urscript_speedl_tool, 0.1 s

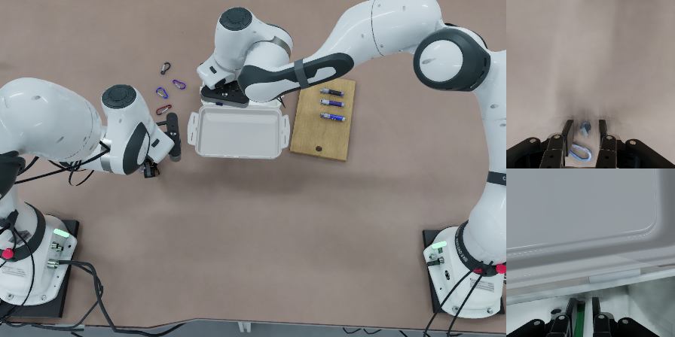R -66 1092 697, -10 99 2, -98 -11 15, 20. L -263 1110 501, 1 100 0, 15 0 -99, 32. Camera 1123, 1 91 41, 100 -1 0

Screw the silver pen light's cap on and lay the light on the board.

speedl(in_tool([-0.039, -0.030, 0.000, 0.09, -0.01, -0.03]), a=5) # right
rq_move(195) # right
speedl(in_tool([0.000, 0.000, 0.000, 0.00, 0.00, 0.00]), a=5) # left
rq_move(163) # left
